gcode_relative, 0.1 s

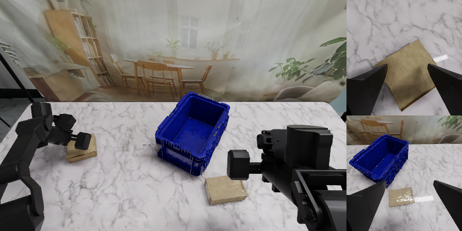R 353 -219 282, 76 1 -65, 1 -100 -1, 86. L 547 393 62, 49 -10 -87, -19 -98 1, 70. Camera 87 -10 707, 69 1 -73, 2 -100 0

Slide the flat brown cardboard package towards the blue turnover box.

T1 G91 G1 X0.0 Y0.0 Z0.0 A0.0 B0.0 C0.0 S86.0
T2 G91 G1 X-2.1 Y-1.5 Z-4.4 A0.0 B0.0 C0.0 S69.8
